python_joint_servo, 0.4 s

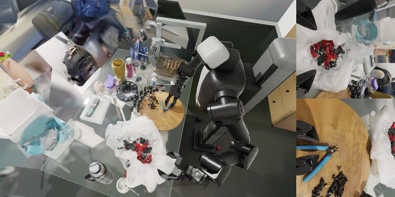R joints -1 -52 45 -136 -27 52 5, 258 -50 33, 28 55 -79, 89 -45 0, 30. L joints 33 8 61 -140 1 45 -77, 263 446 222, 75 -31 -59, -38 -92 0, 92. Camera 302 651 1172, 10 -55 -83, -98 -19 0
right.servo_j([-0.024, -0.905, 0.791, -2.374, -0.470, 0.910, 0.091])
right.gripper.move(0.030)
left.servo_j([0.584, 0.138, 1.065, -2.448, 0.019, 0.786, -1.344])
left.gripper.move(0.092)

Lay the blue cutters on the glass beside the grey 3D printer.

right.servo_j([-0.017, -0.900, 0.795, -2.359, -0.463, 0.895, 0.090])
right.gripper.move(0.029)
